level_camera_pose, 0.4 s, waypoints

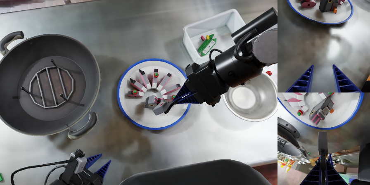R 110 647 185, -61 77 -17, 62 33 -71, 8. L -110 770 26, 56 57 60, 81 -23 -53, 37. Camera 838, 0 95 31, 100 0 0
R527662296439577483562533429008 L473692256556557560581477447037

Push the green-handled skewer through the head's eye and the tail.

R522660305448585493534513407000 L443696246527572564596477486031
